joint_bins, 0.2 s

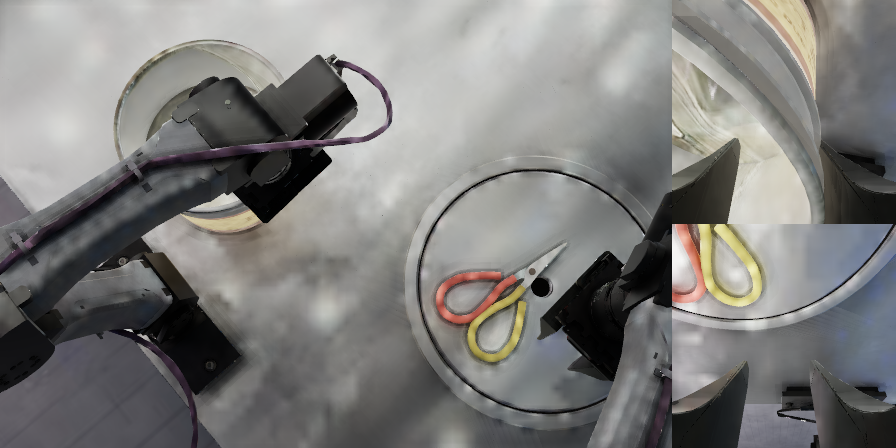R joints 18 113 102 -80 0 16, 319 -118 135, -2 -1 -100, 3 -100 1, 43. L joints -2 69 57 -69 -12 -3, 178 258 138, 16 20 -97, 5 -98 -20, 51. Camera 94 10 949, 15 17 -97, 75 -67 0

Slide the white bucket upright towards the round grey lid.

128 128 128 128 128 128 127 126 128 136 120 127 125 146
